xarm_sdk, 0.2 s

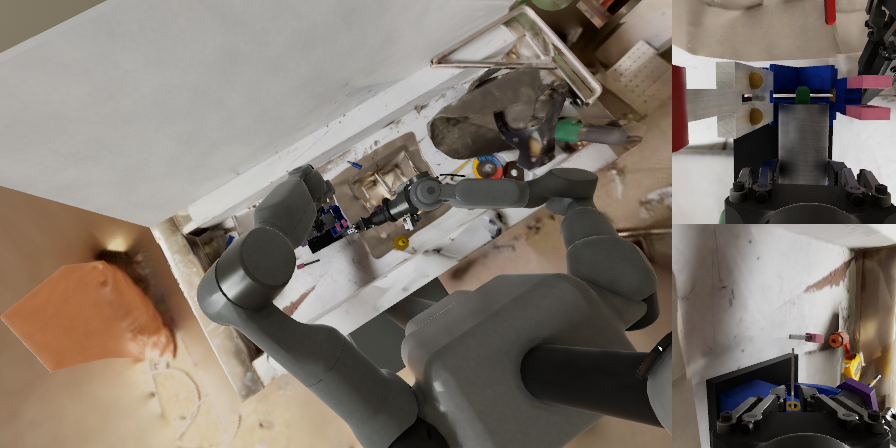R 372 80 102, 14 77 -62, 2 63 78, 15. L 440 150 109, -16 3 -99, -99 4 16, 48. Camera 264 182 1069, 16 -9 -98, -52 -85 0
right.set_servo_cartesian([372.2, 80.2, 101.6, 128.7, 4.0, 173.1])
right.set_gripper_position(146)
left.set_servo_cartesian([440.3, 149.6, 108.9, 170.6, 1.3, -92.5])
left.set_gripper_position(455)

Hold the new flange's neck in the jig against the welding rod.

right.set_servo_cartesian([367.2, 71.8, 108.6, 128.6, 3.8, 173.2])
right.set_gripper_position(148)
left.set_servo_cartesian([440.3, 149.5, 108.9, 170.5, 1.3, -92.5])
left.set_gripper_position(354)
